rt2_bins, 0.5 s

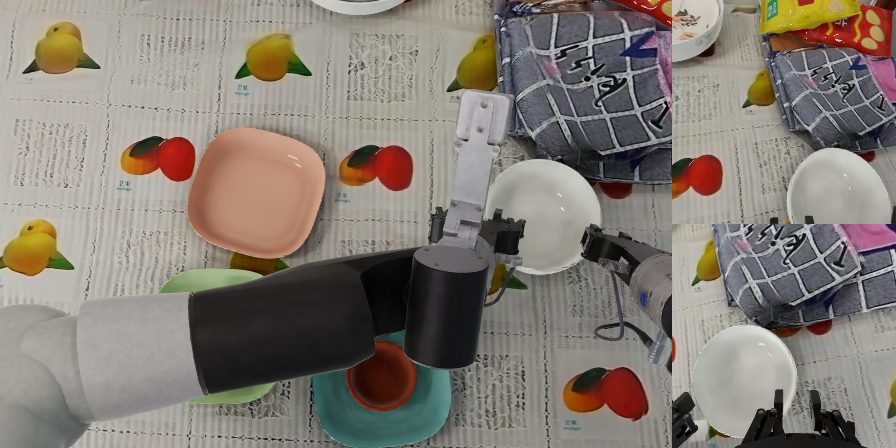R 421 -292 92, 53 5 -85, -19 -97 -17, 25. L 441 -160 91, 54 -25 -80, -18 -97 17, 25. Camera 172 -17 981, 28 1 -96, 3 -100 0

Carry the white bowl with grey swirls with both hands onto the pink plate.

0 139 129 111 128 128 128 162 138 123 111 128 129 128 162
